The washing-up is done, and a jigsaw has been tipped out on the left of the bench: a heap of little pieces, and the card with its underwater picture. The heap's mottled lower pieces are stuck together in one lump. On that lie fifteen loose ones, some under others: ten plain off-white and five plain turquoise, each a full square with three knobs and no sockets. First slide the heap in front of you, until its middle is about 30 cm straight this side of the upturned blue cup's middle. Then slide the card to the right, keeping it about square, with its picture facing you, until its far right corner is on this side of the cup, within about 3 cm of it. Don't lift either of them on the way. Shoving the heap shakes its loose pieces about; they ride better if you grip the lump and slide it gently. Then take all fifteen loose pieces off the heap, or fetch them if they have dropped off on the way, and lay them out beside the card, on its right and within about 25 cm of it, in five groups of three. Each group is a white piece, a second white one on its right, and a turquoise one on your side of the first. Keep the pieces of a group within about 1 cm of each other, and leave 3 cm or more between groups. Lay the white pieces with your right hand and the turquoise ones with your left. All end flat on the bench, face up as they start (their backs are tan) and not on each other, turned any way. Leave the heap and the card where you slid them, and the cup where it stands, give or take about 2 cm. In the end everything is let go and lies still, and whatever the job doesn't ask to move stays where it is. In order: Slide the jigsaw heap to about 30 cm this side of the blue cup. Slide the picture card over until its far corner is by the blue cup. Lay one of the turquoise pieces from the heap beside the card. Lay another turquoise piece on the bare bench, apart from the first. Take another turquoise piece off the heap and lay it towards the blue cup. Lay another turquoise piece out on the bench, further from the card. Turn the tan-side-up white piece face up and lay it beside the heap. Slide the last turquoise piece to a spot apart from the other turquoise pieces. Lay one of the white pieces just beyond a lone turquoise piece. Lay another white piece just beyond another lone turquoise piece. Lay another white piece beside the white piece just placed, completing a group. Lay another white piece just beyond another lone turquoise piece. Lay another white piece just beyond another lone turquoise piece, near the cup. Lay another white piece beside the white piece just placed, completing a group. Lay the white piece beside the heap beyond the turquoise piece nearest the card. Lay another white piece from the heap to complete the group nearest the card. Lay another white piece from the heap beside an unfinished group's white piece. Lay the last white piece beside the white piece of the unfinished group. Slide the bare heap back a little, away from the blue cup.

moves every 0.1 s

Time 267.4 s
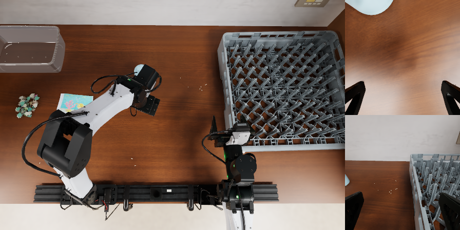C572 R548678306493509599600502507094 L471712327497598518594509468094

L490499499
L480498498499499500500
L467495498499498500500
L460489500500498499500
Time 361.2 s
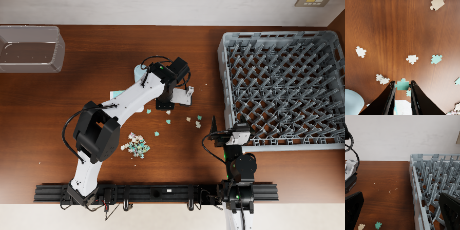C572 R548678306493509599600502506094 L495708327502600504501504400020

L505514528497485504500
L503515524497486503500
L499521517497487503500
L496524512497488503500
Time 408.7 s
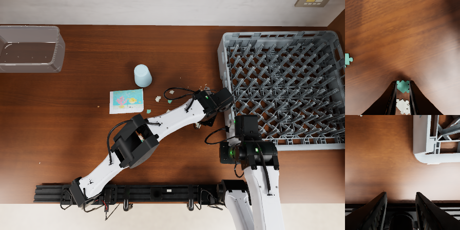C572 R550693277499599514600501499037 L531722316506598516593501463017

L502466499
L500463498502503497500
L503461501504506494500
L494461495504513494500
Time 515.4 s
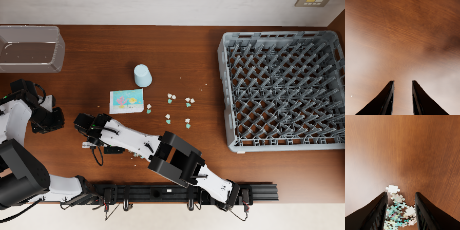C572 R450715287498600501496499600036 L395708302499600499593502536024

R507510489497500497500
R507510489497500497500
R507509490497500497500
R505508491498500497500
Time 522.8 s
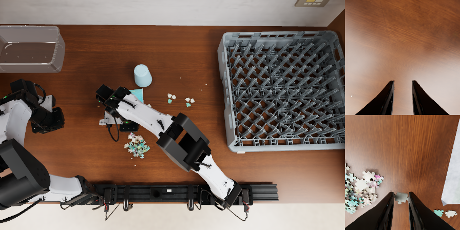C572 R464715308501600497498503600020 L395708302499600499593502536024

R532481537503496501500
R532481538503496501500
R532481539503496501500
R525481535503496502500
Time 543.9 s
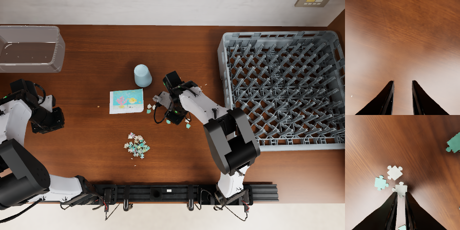C572 R504720316486599496555511583012 L395708302499600499593502536024

hold
hold
R500499502501500500515
R500497503502500500515
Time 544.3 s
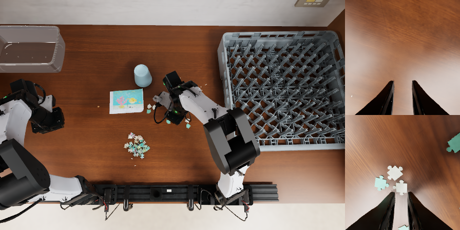C572 R504720316486599496555511583022 L395708302499600499593502536024

R499488507503500501509
R499478510505500502500
R495475507505496502500
R491472505505492502500
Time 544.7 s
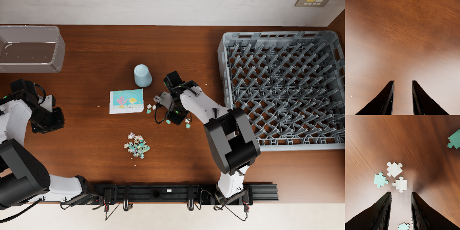C572 R505720315487599494554512583027 L395708302499600499593502536024

R480471499506484501500
R471472492507479501500
R464475485508474501500
R464477482508473500500
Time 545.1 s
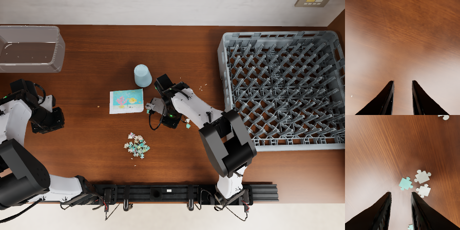C572 R498718309489599490536513592027 L395708302499600499593502536024

R466477483508473500500
R466477484509473500500
R466478484509473500500
R467480483508473500500
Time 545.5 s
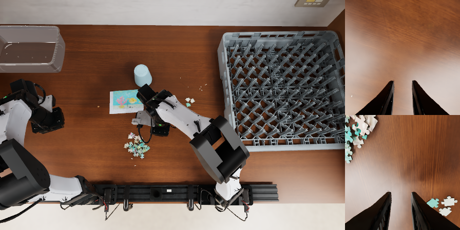C572 R489716300494599490509511599027 L395708302499600499593502536024

R467481482508473500500
R467484481507473499500
R467486480507473499500
R467489480507473499500
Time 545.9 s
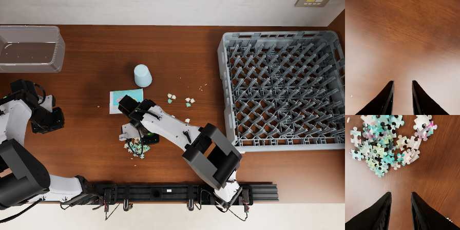C572 R479713292498600492481507598027 L395708302499600499593502536024

R469491479507474498500
R468491478507474498500
R468491478507473499500
R467491478507473499500
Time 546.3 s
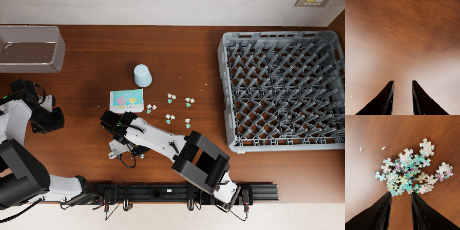C572 R471713285502600495458505591027 L395708302499600499593502536024

R469492479507474499500
R470493481507476500500
R477493486506481500500
R481497491505485501500
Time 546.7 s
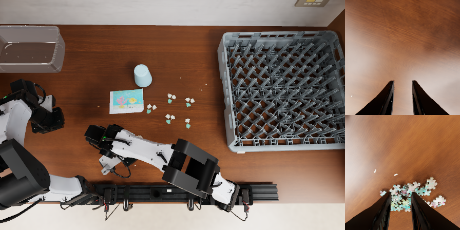C572 R463713277504600499437504578027 L395708302499600499593502536024

R484500494505488501500
R485502495505489501500
R489502497504492501500
R491501499504495502500
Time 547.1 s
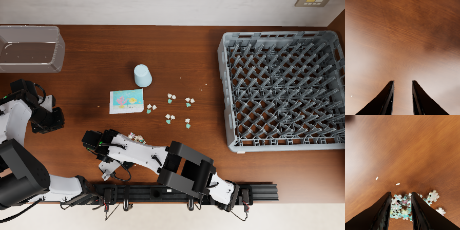C572 R461715275506600500430504571027 L395708302499600499593502536024

R494501500504497502500
R498503499503498501500
R502505497503498500500
R504505497502498499500
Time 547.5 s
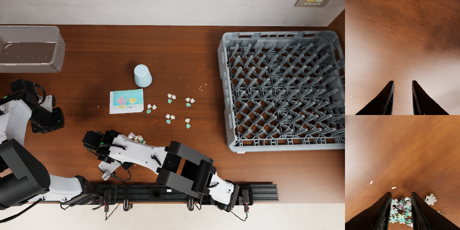C572 R461717275504600501429502571027 L395708302499600499593502536024

R502502497502498499500
R500499498503498500500
R499498498503498500500
R499497498503498500500
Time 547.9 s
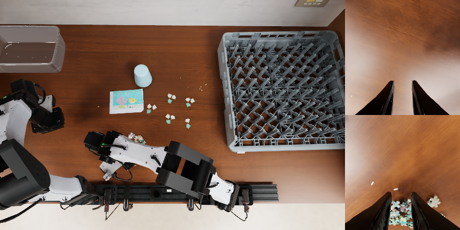C572 R461718275505600501429502570027 L395708302499600499593502536024

R499496498503498500500
R499497498
R499497499
R499497500
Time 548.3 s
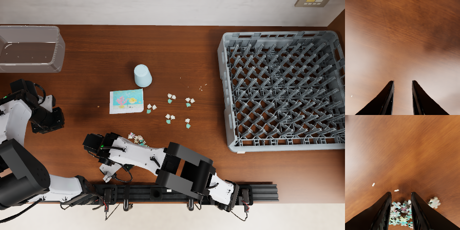C572 R461718274505600503428502569027 L395708302499600499593502536024

R500497501
R499497500
R499497500
R499497500
R499497500
R499497500
R499497500
R499497500
R499497500
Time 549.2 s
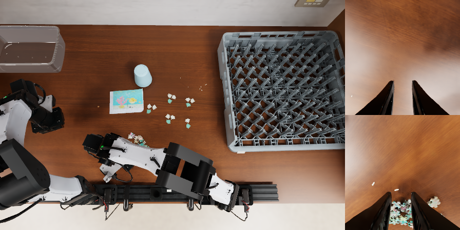C572 R461718274505600504428502569027 L395708302499600499593502536024

R499497500
hold
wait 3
R501502502
R502505504
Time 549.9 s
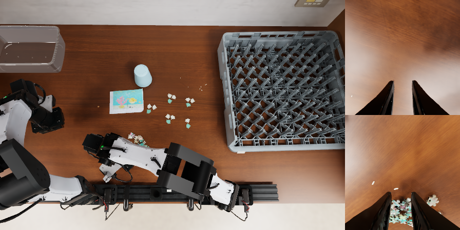C572 R461718275505600504428501569027 L395708302499600499593502536024

R502507504
R503508503
R502507502
R503506502
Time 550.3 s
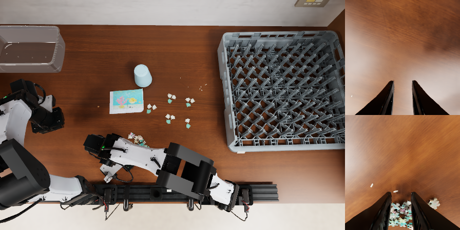C572 R461719275504600504427500568027 L395708302499600499593502536024

R503505504
R504504506499502499500
R504504508499503499500
R505504511499504499500
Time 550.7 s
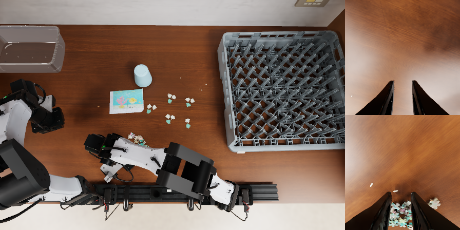C572 R461719275504600504427500569027 L395708302499600499593502536024

R506504513499505499500
R506504514499505499500
R506504514499505499500
R506504514499505499500
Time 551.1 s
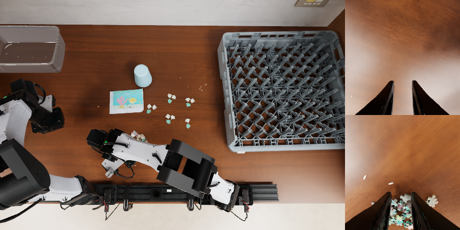C572 R463719278504600504430500571027 L395708302499600499593502536024

R505504511499504499500
R505504511499504500500
R505504511499504500500
R505504509499504499500
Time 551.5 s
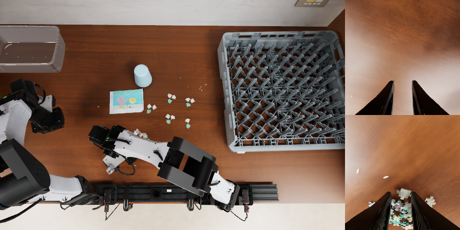C572 R464719281504600504432500573027 L395708302499600499593502536024

R505503509499503499500
R505503508499503499500
R505503509499503499500
R505503509499503499500
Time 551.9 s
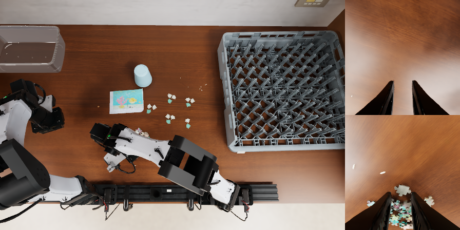C572 R464719282504600504433500574027 L395708302499600499593502536024

R504503507499503499500
R503503505
R502503504
R502503504
R502503505
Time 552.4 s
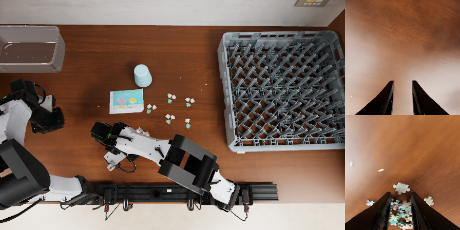C572 R465719283504600504434500575027 L395708302499600499593502536024

R502503504
R501503502
R500503500
R500503499
R500503499
R500503499
R500503499
R500503500
R500503500
R500502500
R500502500
R500502500
R500502500
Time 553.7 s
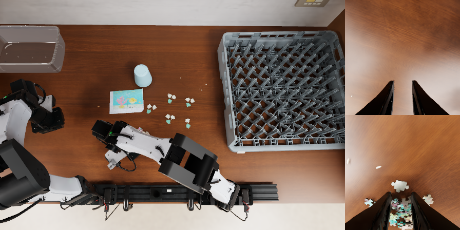C572 R465719284504600503435500576027 L395708302499600499593502536024

hold
hold
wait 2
R495495502501500502509
R490489504502500504509
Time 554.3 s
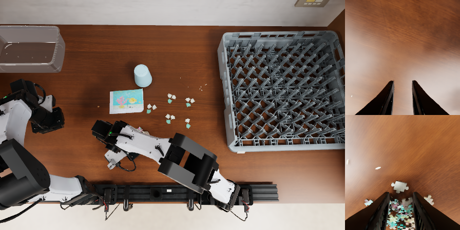C572 R465720284504600503435500576033 L395708302499600499593502536024

R491485504502500504505
R492481503502500504500
R493481499500501504500
R494481496499503503500
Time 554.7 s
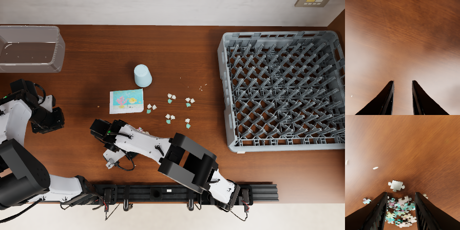C572 R464718284504600503435500576036 L395708302499600499593502536024

R492484493497504504500
R491488491497504504500
R492491491498503504500
R495494493499502503500
